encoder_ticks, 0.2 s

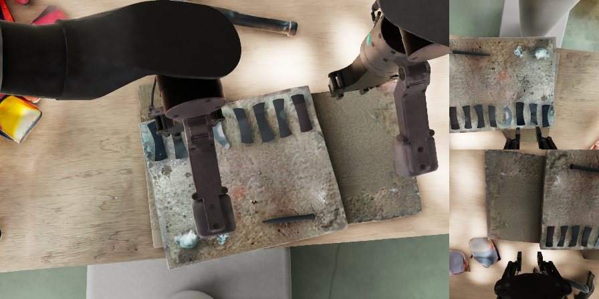R joints 106 50 -127 -102 -26 -47 49, 378 -232 120, 0 0 -100, -22 98 0, 29. L joints -98 13 118 -99 -7 5 -63, 326 -4 105, 0 0 -100, -22 98 0, 30. Camera 151 -7 857, 19 -6 -98, -2 -100 6
3251,2613,606,887,1748,1509,2608,29,933,2197,3387,924,1968,2108,1331,30

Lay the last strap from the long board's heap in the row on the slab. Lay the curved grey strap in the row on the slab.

3251,2613,606,887,1748,1509,2608,30,896,2201,3411,906,1940,2104,1350,30
